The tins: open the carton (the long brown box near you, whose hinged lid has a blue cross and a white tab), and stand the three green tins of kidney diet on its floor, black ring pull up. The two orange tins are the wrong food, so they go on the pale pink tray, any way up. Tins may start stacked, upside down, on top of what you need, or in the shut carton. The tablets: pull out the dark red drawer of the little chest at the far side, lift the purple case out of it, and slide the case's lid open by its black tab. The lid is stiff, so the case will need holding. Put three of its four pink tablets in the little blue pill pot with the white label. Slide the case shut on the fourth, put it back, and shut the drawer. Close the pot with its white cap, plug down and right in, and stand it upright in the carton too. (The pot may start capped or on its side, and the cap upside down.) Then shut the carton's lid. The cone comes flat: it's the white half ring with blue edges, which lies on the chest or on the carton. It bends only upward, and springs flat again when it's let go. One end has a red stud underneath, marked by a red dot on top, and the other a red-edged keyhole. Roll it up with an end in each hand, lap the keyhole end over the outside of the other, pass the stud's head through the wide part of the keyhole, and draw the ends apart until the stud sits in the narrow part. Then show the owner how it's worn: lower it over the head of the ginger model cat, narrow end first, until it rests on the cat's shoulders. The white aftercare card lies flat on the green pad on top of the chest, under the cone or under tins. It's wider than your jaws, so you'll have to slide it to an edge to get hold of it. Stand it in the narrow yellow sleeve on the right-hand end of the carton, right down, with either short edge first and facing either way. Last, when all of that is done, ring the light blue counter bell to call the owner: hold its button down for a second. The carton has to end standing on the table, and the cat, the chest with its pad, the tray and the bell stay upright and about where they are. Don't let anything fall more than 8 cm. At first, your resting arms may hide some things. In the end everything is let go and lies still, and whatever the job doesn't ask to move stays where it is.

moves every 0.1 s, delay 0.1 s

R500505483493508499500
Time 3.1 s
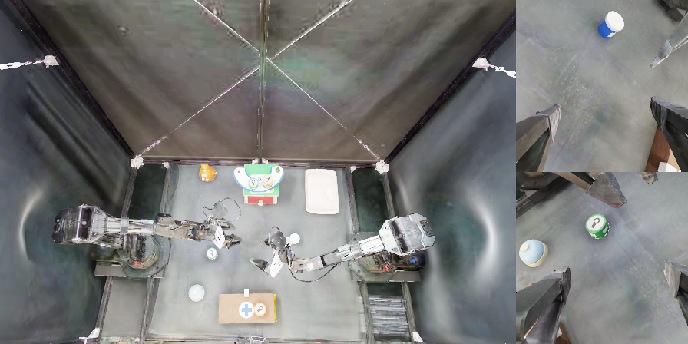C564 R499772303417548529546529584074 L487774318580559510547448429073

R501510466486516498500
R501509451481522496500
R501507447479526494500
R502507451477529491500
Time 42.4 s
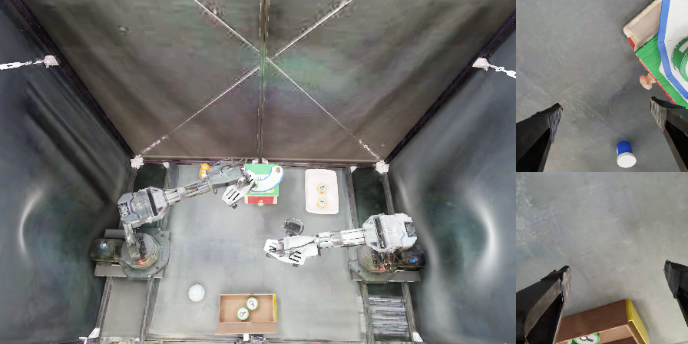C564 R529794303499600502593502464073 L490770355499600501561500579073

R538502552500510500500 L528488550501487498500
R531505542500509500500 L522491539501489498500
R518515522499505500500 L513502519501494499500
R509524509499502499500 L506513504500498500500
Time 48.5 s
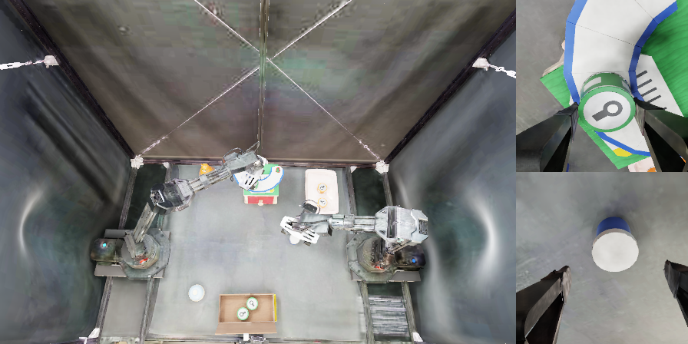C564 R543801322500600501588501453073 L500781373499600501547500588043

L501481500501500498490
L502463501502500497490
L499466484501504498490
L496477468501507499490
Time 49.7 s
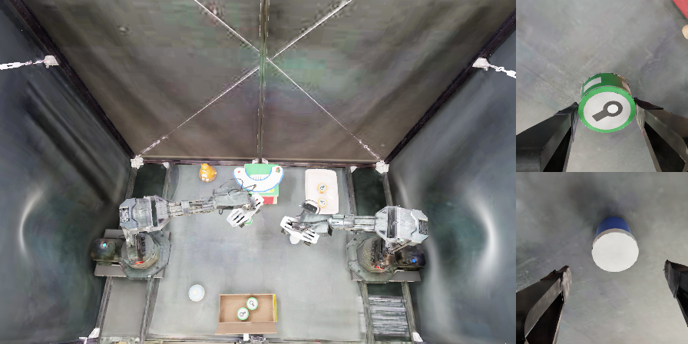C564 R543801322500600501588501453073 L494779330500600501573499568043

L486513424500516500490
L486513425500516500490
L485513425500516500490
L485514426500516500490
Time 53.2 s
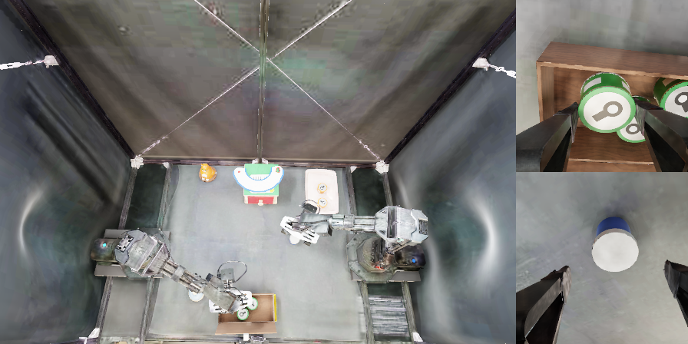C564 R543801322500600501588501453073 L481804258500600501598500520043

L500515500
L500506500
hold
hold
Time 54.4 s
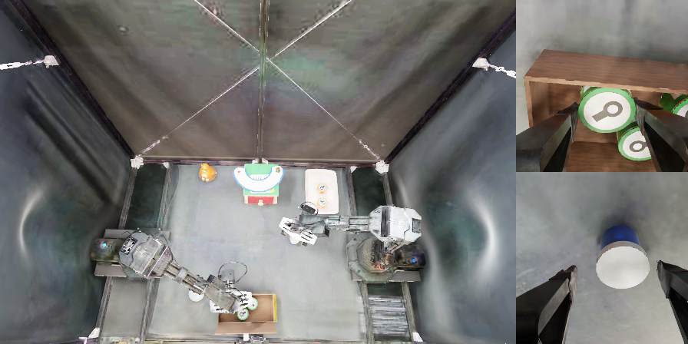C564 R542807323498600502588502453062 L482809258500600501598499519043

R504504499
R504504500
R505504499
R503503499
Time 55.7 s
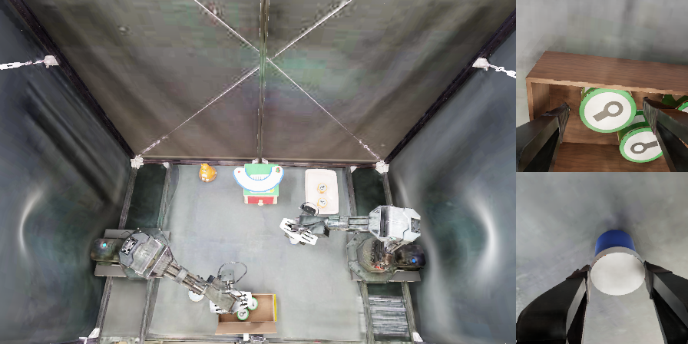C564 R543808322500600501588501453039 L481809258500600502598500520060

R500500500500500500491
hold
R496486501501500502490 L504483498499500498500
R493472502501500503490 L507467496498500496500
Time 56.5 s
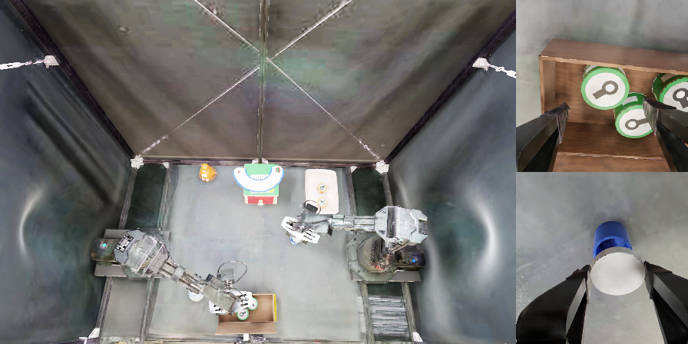C564 R544802322501600501588499453039 L481801258499600502598501520061

R493493501 L501492500
R493493501 L502493500
R493493502 L502493500
R494494502 L502495499
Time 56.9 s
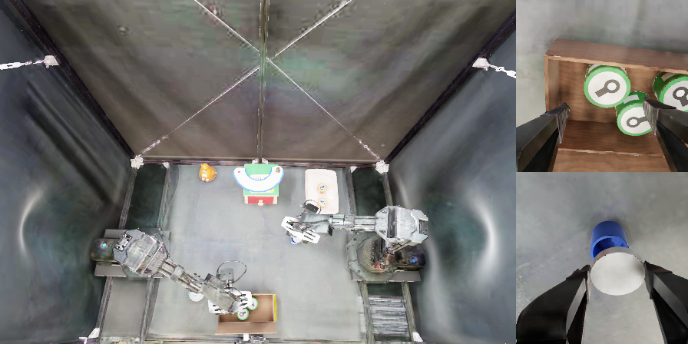C564 R544801322502600501588499453039 L481800258499600502598501520061

R495495501 L501497499
R497497501 L501498499
R498498501
hold
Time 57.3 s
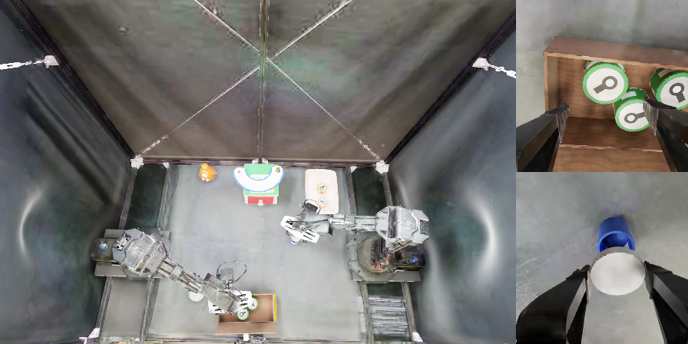C564 R543800323500600502588501453039 L481799257500600502598500520061

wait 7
R508505481500492499490 L498494518494499495500
R514510463499483499490 L495487535487499490500
R522515441499473498490 L495479554482495480483
R525518431500469498490 L496474563481492473483
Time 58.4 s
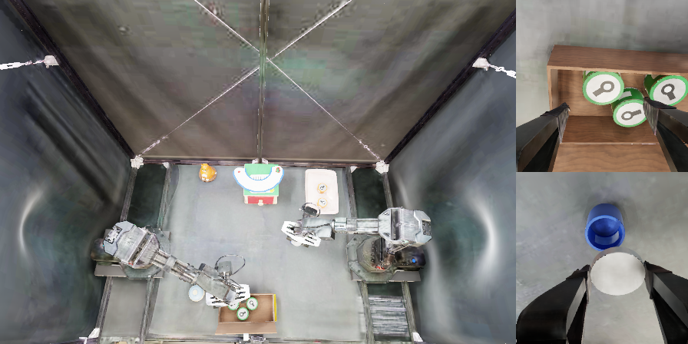C564 R544800316499600501593501464039 L481795264509599491598493519058

R528521428500468497490 L495476566487491467490
R530524430500467496490 L493480568494490465500
R528521442500472496490 L492486568506492465500
R524518452501476497490 L492492568515494468500
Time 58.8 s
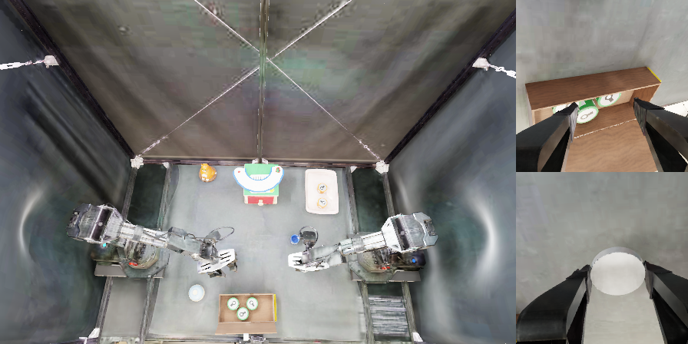C564 R551805291499600501600501501039 L480785287550585481585456528045

R518520472501485497490 L493496567523497473500
R514523486501491497490 L493500568529497477500
R512526497501497497490 L492504568532496482500
R510519500501498497490 L493507545522496491500
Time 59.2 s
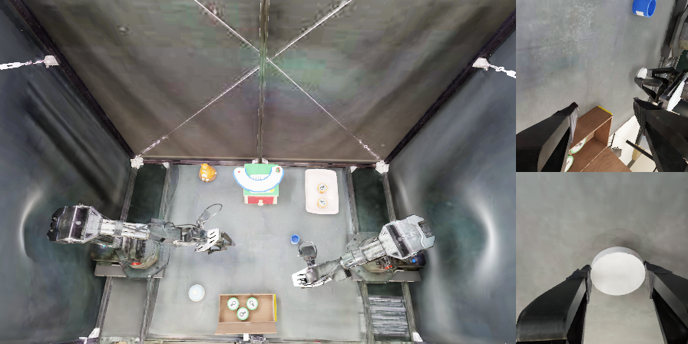C564 R554810280499600501598501517039 L478780310577563504563423512045

R510519501501499497490 L492509548522493493500
R510515501501499497490 L491509559527489495500
R511512501501499497490 L490505574534484495500
R506504501501499499490 L491502576534480499500
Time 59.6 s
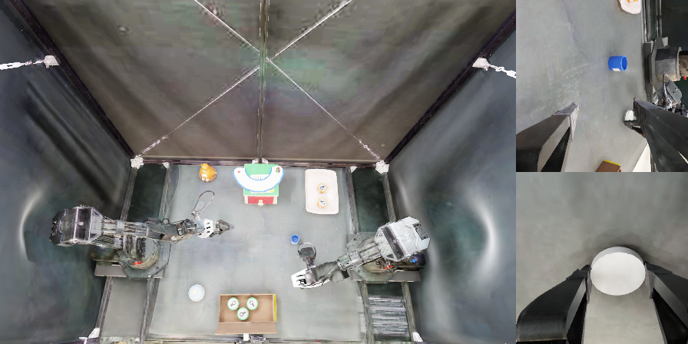C564 R554814280499600501598501518039 L477780329583547529552415490045

R501499501500500501490 L492500574533478501500
L492500570533477506500
R502501501 L492498568533476508500
R503502501 L493495554528479508500
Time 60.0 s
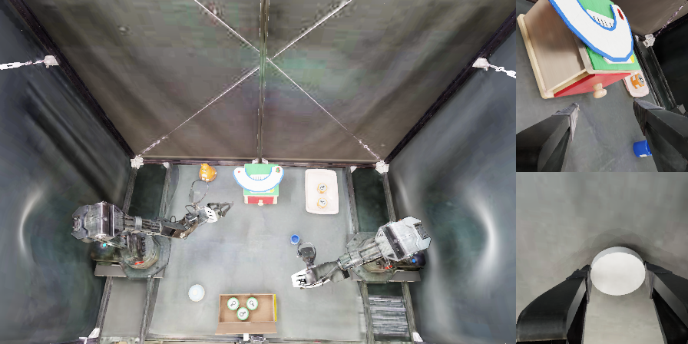C564 R554814280498600500598502518039 L476778354571528565558425469045

R504503501 L495492544524481506500
R504503501 L497496524514489504500
R504503502 L497502512506494503500
R504503501 L496506505502497503500
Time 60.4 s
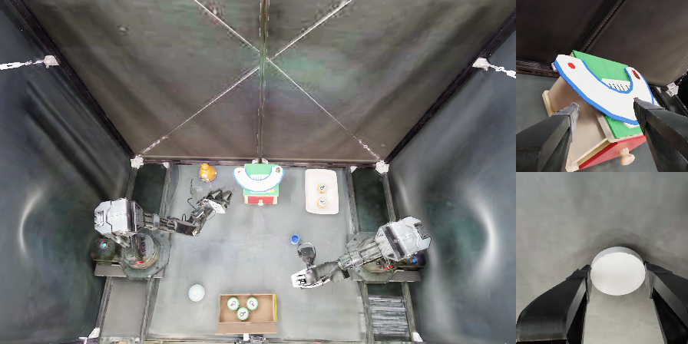C564 R553813280498600500598502518039 L475774366557513581567436463045

R504502501 L497506503
R504502501 L498507503
R503502501 L498507502
L498504501
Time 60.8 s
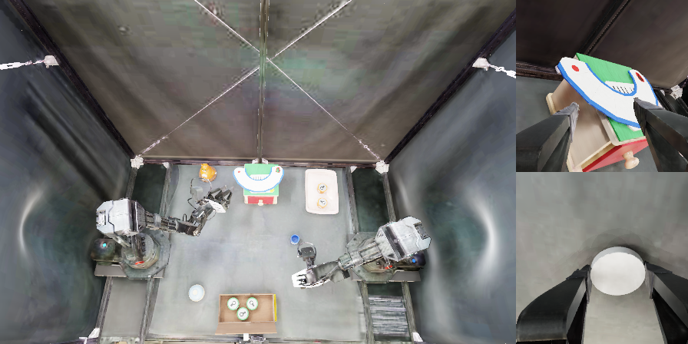C564 R554814280498600501598502518039 L475774367555513582569437463045

L498503501
L499502501
hold
hold
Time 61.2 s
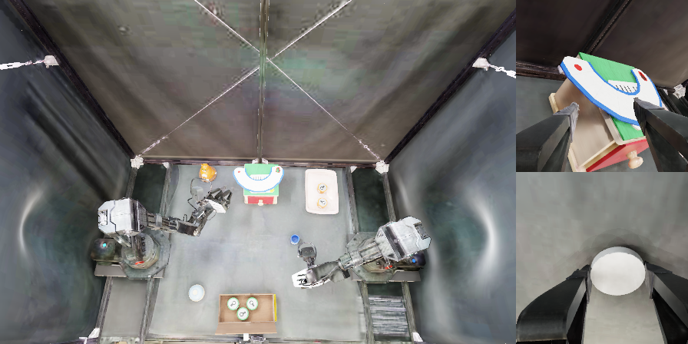C564 R554814280498600501598502518039 L475775367555513583570438463045

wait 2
L501505503494500488491
L504509506488499475491
L504512510484498467495
L505514510483498465500
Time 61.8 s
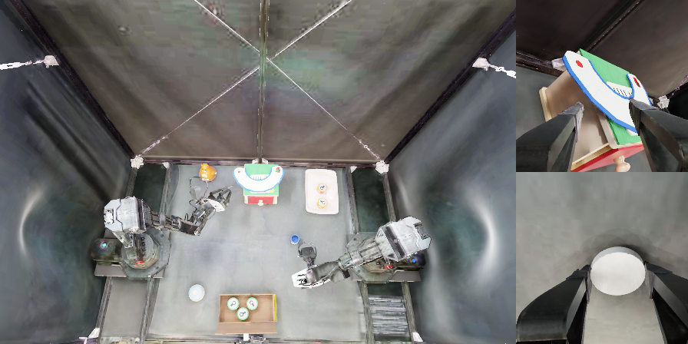C564 R554814280498600501598502518039 L475778369556510582556422472037

L507512510484498464500
L507513510484498463500
L509510513487498469500
L511507517489498475500
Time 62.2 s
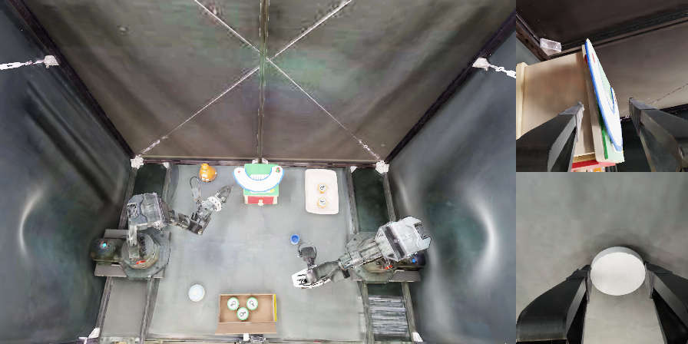C564 R554814280498600501598502518039 L478783373556503583516402493037

L514504521494499486500
L515502524497500494500
L510501516
L505500507
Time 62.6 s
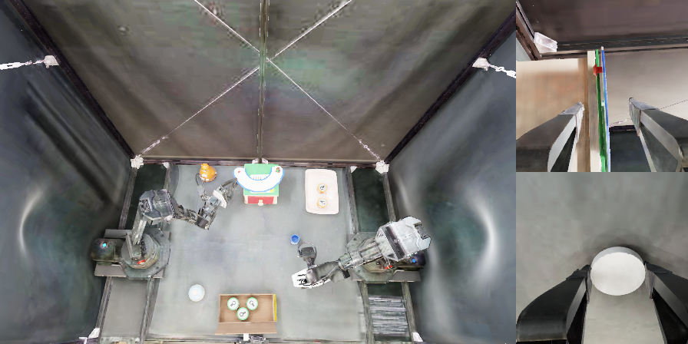C564 R554814280498600501598501518039 L482785380554500584500400500037

L503498500
L502498499
L502498499
L502498499
L502498499
L501498499
L501498499
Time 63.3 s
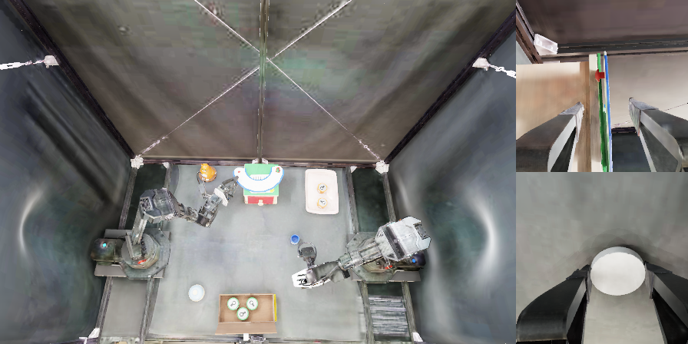C564 R554814280498600501598501518039 L483785381555500584499400501037

L501498499
L501498499
hold
L500498500
hold
L500498500
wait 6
R499499500500500500523 L500500500500500500463
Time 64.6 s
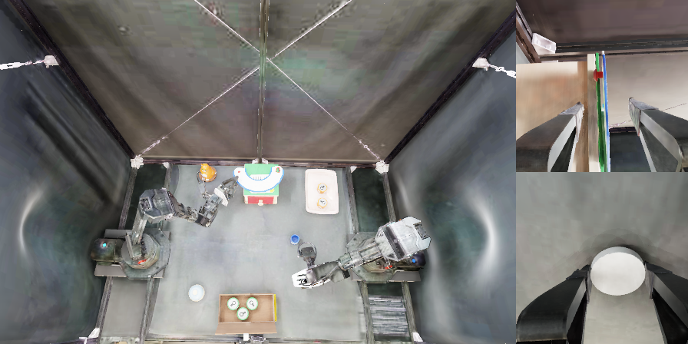C564 R554814280498600501598501518039 L483784381555500584499400501037

R500499500500500500523 L500501500500500500463
R499500500500500500516 L500501500500500500477
hold
hold
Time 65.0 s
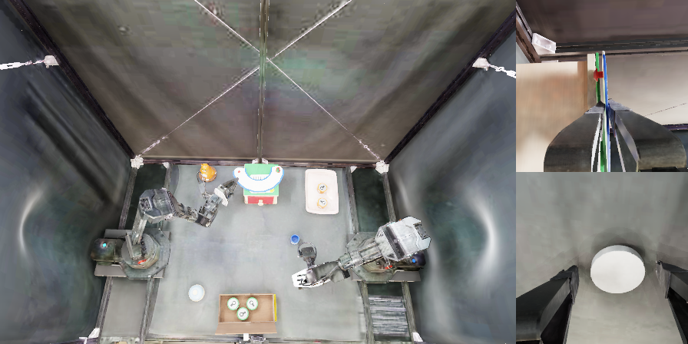C564 R554814280499600501598501518061 L483784381555500584499400501002

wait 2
R500488502497502503500 L501491494500501501499
R502477504495504505500 L500484490
R498471508487511514500 L500483473500501502499
R495473512481516521500 L498489457
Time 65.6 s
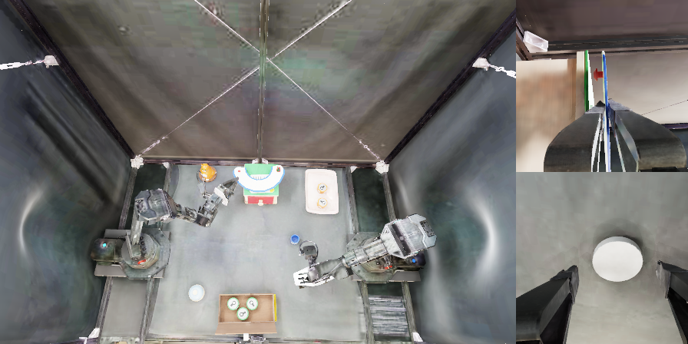C564 R554809280494600496599507515061 L483781379555500584499400501002

R489476516483517529500 L498493439500502502499
R487477517487516533500 L497494430
R488479515498505535484 L496494425501502501499
R488480517507497536484 L495495424
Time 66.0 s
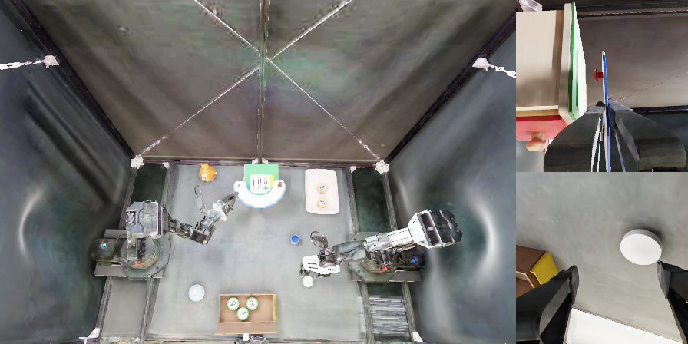C564 R551800285459589481591541496058 L484777358557500582499400501002

R489480517516491534490 L496494428
R489480518521490532500 L497494431500501501499
R488479518525491530500 L498497444501501501499
R487477519528492530500 L498501457
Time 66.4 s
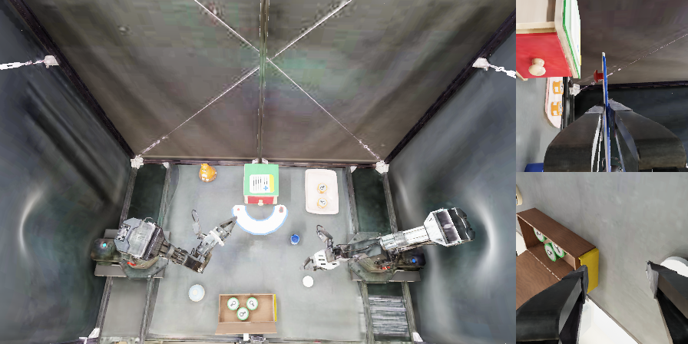C564 R546791291427568490566574515045 L484775332559500581499400500002

R486476524529503526500 L498503478
R485475529529511524500 L498505492501499503499
R484471529529520519500 L498501502501498502499
R484468530530525515500 L498498505500498500499
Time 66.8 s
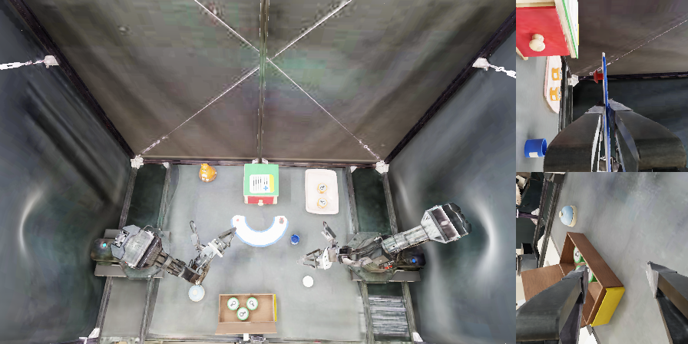C564 R541781299409540512541581541045 L483774324559500581499400500002

R484468525529529508500 L499498504
R486470524527532504500 L499499504
R490475520523534500500 L499499503
R492477518520536498500 L499500503
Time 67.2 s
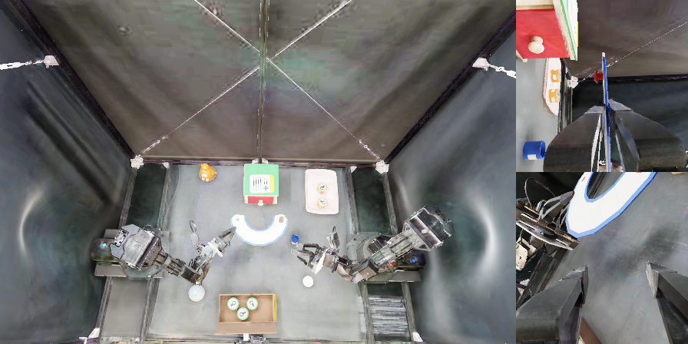C564 R536771308418521553551569552045 L483774325559500581498400501002

R495481515513531497500 L499500503
R498483513508526498500 L499501502
R499489509504516500500 L499501501
R499493506502508500500
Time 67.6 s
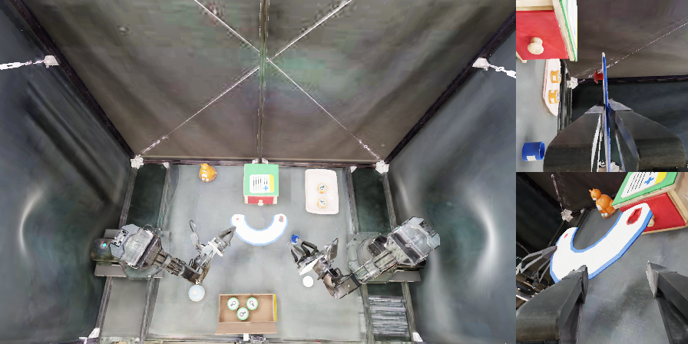C564 R535765313441514580569560540045 L483774325558500581498400501002

R499496502
R499497501
R499497501
R499497501
